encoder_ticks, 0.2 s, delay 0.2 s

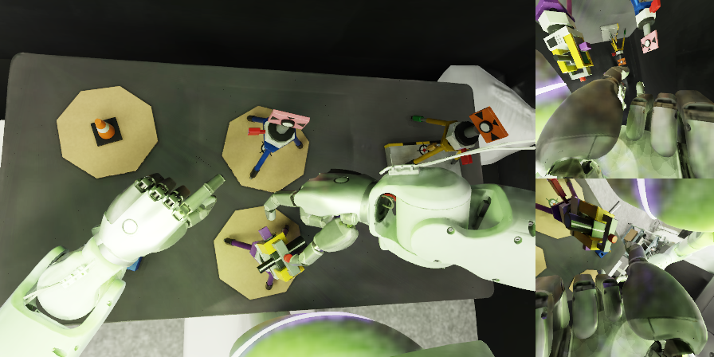R joints 136 -37 -34 119 -22 14 -19, 310 23 303, -46 35 -82, -89 -23 39, 68, tips -59 -50 202, -58 -131 201, -29 -73 101, -9 -77 96, 11 -85 87. L joints 27 -81 48 120 -109 -37 16, 393 136 303, 45 -74 -50, 55 -21 81, 30, tips -45 77 196, -45 115 195, -23 80 98, -2 81 92, 15 86 84. Camera 324 163 857, 14 -20 -97, -11 -98 19
3594,1628,1658,3405,1796,2209,1835,68,-59,-50,202,-58,-131,201,-29,-73,101,-9,-77,96,11,-85,87,2351,1131,2595,3408,812,1627,2234,30,-45,77,196,-45,115,195,-23,80,98,-2,81,92,15,86,84

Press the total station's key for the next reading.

3608,1620,1663,3409,1806,2220,1830,70,-59,-51,202,-58,-131,201,-29,-73,101,-9,-77,96,11,-85,87,2351,1131,2595,3408,812,1627,2234,32,-45,78,195,-45,114,195,-23,80,98,-2,81,92,15,86,84
